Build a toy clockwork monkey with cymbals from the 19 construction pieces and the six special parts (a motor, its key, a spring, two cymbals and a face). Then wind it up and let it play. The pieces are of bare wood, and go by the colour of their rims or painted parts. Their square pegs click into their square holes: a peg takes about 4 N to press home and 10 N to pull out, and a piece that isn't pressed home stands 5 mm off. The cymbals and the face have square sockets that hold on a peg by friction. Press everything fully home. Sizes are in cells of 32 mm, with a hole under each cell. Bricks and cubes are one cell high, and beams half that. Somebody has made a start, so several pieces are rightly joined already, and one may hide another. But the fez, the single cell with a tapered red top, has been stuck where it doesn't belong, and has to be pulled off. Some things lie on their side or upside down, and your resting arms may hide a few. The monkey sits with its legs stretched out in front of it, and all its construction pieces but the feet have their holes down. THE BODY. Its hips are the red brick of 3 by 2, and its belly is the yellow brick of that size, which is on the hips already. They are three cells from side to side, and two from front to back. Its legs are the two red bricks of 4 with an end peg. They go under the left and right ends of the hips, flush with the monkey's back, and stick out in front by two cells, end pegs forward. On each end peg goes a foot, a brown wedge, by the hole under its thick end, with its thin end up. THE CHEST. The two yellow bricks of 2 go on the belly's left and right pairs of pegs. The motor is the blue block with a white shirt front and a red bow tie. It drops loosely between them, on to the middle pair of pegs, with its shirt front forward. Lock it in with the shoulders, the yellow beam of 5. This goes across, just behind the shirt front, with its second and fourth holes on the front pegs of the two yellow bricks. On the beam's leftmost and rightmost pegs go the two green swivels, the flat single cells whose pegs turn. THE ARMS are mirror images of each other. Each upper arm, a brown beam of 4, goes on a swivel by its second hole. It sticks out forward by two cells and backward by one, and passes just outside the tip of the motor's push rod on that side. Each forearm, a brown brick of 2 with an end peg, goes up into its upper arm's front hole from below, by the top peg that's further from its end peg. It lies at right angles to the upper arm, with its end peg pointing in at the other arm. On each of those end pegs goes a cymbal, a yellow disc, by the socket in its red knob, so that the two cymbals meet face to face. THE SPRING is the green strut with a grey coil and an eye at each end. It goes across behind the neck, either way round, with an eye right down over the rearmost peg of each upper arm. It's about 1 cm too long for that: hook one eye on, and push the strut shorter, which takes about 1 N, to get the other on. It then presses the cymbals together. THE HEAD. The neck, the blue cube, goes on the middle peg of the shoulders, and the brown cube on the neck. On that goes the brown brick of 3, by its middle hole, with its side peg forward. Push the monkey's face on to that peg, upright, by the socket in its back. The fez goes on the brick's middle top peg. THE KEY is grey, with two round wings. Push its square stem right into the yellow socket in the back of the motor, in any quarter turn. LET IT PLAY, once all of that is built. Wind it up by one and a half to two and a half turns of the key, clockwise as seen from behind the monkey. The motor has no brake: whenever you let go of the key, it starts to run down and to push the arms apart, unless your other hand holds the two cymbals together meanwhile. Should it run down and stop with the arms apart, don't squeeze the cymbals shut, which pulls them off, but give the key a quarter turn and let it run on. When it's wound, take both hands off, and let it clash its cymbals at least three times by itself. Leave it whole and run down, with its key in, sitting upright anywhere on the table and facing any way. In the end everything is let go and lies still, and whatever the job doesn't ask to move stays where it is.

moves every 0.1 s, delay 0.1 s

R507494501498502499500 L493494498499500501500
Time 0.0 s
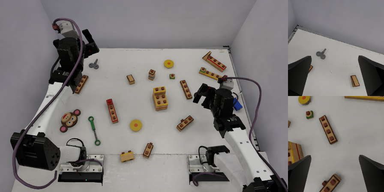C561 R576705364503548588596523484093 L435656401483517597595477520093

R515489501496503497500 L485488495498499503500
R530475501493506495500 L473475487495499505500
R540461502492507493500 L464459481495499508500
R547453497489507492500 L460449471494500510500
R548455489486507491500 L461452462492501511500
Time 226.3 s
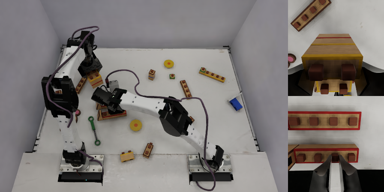C561 R466734357491587548598499520014 L432712401478593530582501557064

R497498503
R497499502
R498500501
R497499501
R498500501
hold
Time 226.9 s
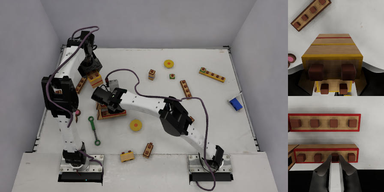C561 R466733358491587549598499520014 L432712401478593530582501557064

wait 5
R501501499
R500501498
R501502498
R500502498
R500502498
R501502498
R501502497
R501502498
R501502498
R501502497
R501502498
R501502498
R501502498
R501502498
R501501498
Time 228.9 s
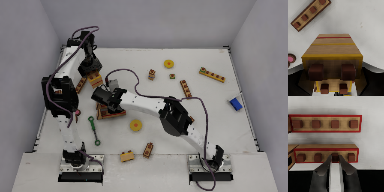C561 R466733358490587549598500520013 L432712401478593530582501557064

hold
hold
R499498500
R499498500
R499498501
hold
hold
hold
hold
R499499500
R498500499
R498501499
R498501500
R498501500
R498501500
R498501500
R498501500
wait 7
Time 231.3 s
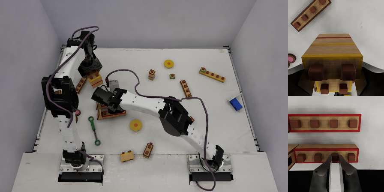C561 R466733358491587549598500519013 L432712401478593530582501557064

hold
R500503500
R500503499
R500504499499499499490
R501505499
R501506499
R502508498
R502508498
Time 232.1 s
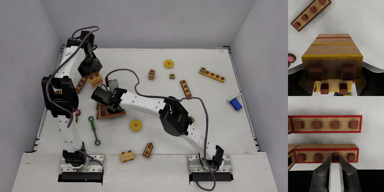C561 R465733358490586549598501519013 L432712401478593530582501557064

R502508498
R503509497498499498490
R503509497498499497490
R503509497498499497490
R503508497498499498490
R503508497498499498490
R503508497498499498490
R503508497498499498490
R503508497
R503507498
R502505498
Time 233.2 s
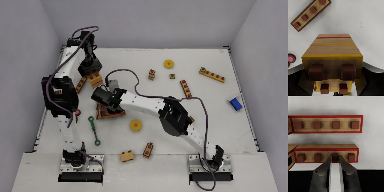C561 R465734358490587549598501520013 L432712401478593530582501557064

R503503498
R503503498
R503503499
R502503499
R502503499
R502503499
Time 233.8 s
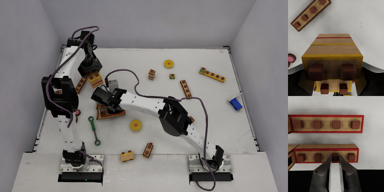C561 R465734358490587549598500520013 L432712401478593530582501557064

R502503499
R502503499
R502503498
R502503498
R503502499
R504501501
R504501501499501499490
R503500500
R503500499
R503500499
R503500499
R503500499
R503500499
R503500499
R503500500
R502500500
hold
R502500500
R503500499
R503500499
R504500499
R504500499
R505500499
R505500499
R505500499
R505500499
R505501499
R505500499
